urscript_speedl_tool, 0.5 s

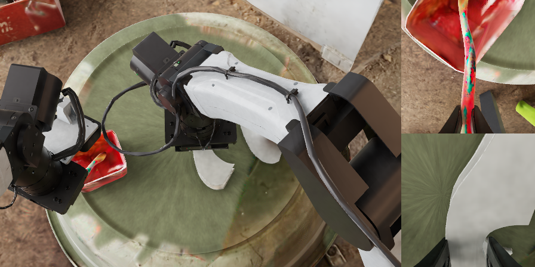R -26 823 284, 1 100 2, 100 -1 4, 31. L -228 758 190, 0 100 2, 90 1 -45, 9. Camera 1043, -3 94 34, 100 4 0

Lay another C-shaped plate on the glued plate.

speedl(in_tool([0.001, 0.003, 0.026, 0.00, 0.00, -0.03]), a=5) # right
rq_move(255) # right
speedl(in_tool([0.000, 0.000, 0.000, 0.00, 0.00, 0.00]), a=5) # left
rq_move(237) # left
